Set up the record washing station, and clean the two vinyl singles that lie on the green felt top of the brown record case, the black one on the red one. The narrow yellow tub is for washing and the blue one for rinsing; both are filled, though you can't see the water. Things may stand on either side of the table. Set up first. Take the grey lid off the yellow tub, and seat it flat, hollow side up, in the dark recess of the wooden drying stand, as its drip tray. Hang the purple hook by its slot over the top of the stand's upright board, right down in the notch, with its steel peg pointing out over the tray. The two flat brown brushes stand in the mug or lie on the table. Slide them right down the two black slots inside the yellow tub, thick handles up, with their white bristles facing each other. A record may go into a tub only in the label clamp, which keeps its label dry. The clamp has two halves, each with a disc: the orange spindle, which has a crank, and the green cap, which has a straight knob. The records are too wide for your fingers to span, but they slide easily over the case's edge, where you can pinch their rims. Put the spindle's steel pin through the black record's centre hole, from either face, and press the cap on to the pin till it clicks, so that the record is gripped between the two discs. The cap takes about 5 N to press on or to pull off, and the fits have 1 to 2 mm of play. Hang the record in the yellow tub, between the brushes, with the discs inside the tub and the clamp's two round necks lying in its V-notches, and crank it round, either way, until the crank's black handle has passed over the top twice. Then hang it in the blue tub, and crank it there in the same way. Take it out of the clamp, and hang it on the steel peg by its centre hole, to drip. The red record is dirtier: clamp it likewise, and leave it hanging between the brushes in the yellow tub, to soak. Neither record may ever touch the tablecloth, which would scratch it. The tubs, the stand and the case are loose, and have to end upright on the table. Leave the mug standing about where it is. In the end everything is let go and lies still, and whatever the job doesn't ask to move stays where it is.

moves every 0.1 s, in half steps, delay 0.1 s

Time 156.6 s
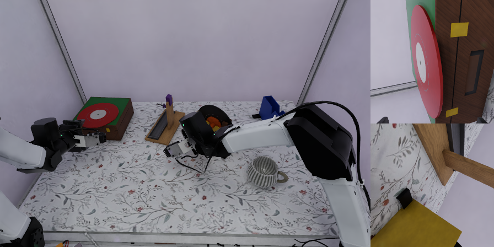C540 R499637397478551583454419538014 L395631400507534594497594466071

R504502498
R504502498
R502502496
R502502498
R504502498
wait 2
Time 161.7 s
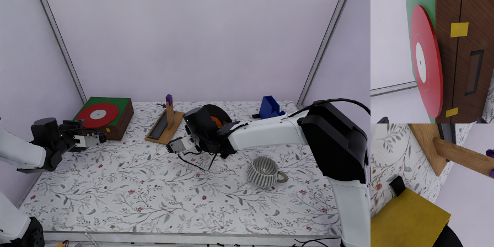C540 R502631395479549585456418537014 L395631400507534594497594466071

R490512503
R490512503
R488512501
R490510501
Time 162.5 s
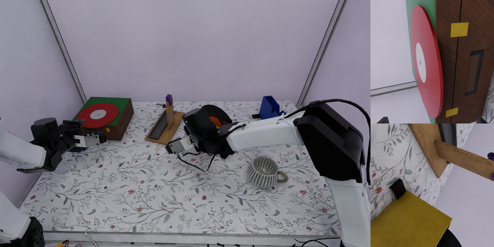C540 R501632396479549585456418536014 L395631400507534594497594466071

hold
hold
hold
hold
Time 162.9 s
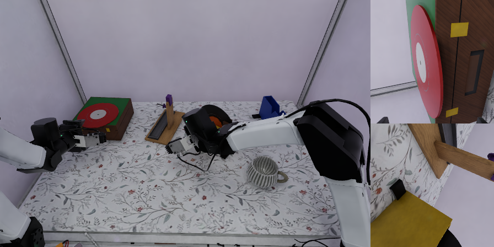C540 R501632396479549584456418537014 L395631400507534594497594466071

R503488492
R506476487502498502490
R514468480
R521460474
R530454467
R534450466
R529438471502502500490
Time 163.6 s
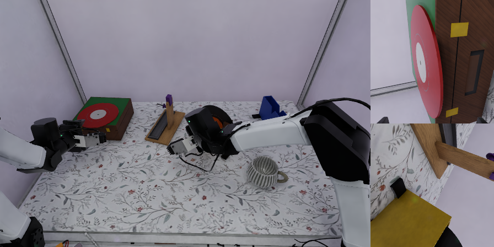C540 R503630394477550583455418536014 L395631400507534594497594466071

R523428478
R512414485502502500490
R505396491
R500378496507502507490
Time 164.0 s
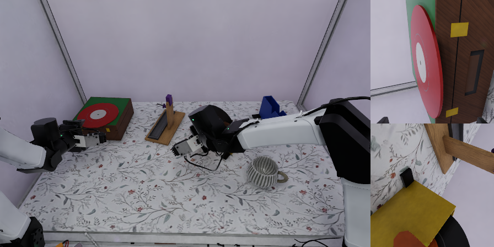C540 R507629391479555581451422540014 L395631400507534594497594466071

R498360498513502510490
R496344502517502512490
R496356502519502514490
R496356502519502514490
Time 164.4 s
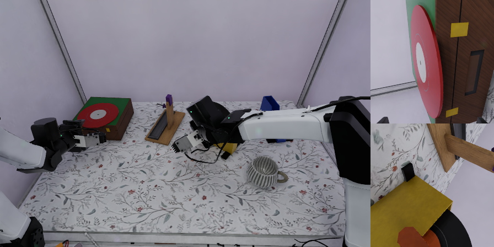C540 R507623390481559579449426543014 L395631400507534594497594466071

R500360498517502514490
R500356498517502512490
R498338500519504514490
R498354498519504514490
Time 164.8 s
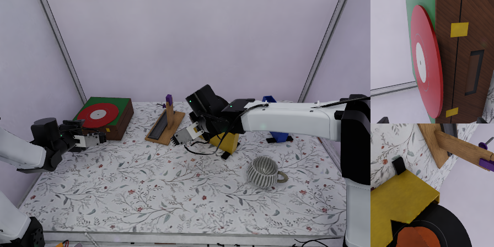C540 R507615390481560578448426544014 L395631400507534594497594466071

R500348498520504516490
R519356508520508514490
R536354520522514515490
R558362537524522517490
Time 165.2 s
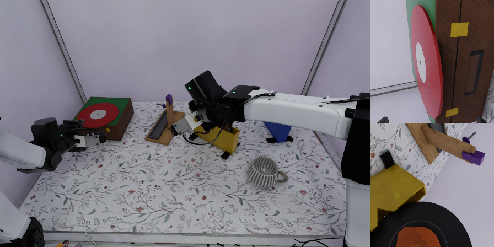C540 R506606391481559578449426543014 L395631400507534594497594466071

R581380549524530517490
R596396557525536513490
R606400560525538513490
R612398563527540511490
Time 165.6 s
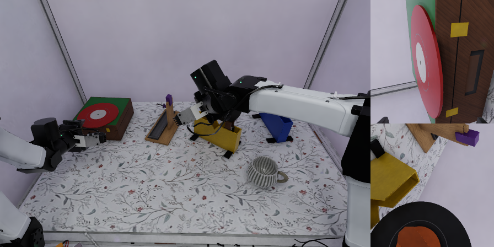C540 R512602396485559580454424547014 L395631400507534594497594466071

R591396549529534509490
R591396547529534507490
R595394547531536508490
R607396554531540508490
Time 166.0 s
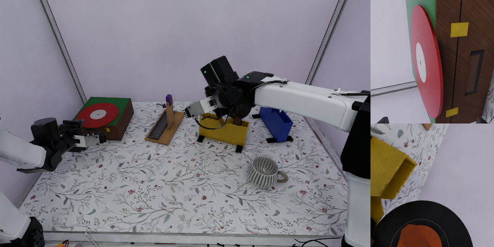C540 R522602402493558581461424552014 L395631400507534594497594466071

R595396547532536506490
R599396550532538506490
R603400550532540504490
R608402557532542504490
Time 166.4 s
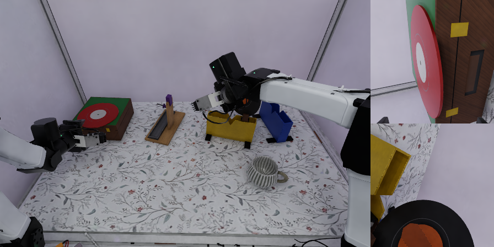C540 R530601408500557582466423554014 L395631400507534594497594466071

R614406561532544502490
R619414566532548500490
R619422566530548497490
R604430558529544495490
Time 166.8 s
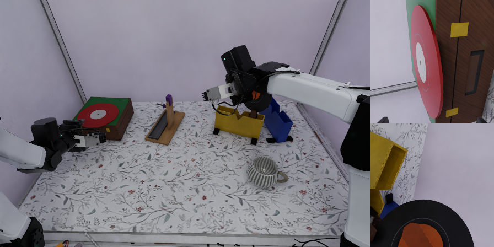C540 R541598415509555583476421556014 L395631400507534594497594466071

R604436556527544495490
R608440555527544495490
R605442550525542495490
R609446547523542491490
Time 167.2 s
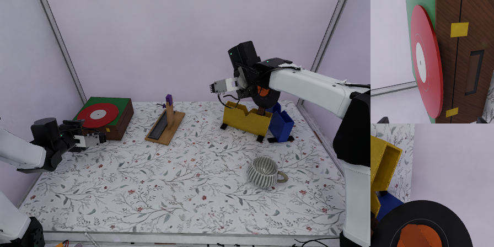C540 R549598422517553583484419556014 L395631400507534594497594466071

R604452538521540488490
R595458531518538486490
R584474522514534485490
R579484517510532483490
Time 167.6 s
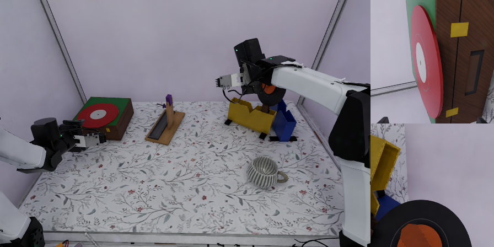C540 R555597427522551583490417554014 L395631400507534594497594466071

R577494511506530483490
R577496509506530483490
R577502509504528480490
R578506507502528480490
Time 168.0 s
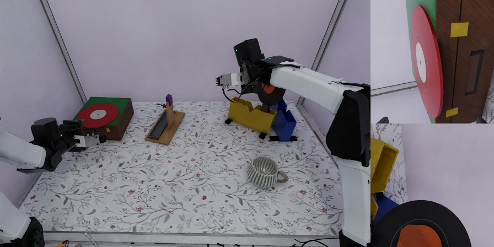C540 R556597428523551583492416554014 L395631400507534594497594466071

R576510505500528480490
R574516502500526480490
R572518502498526480490
R570516500498526480490
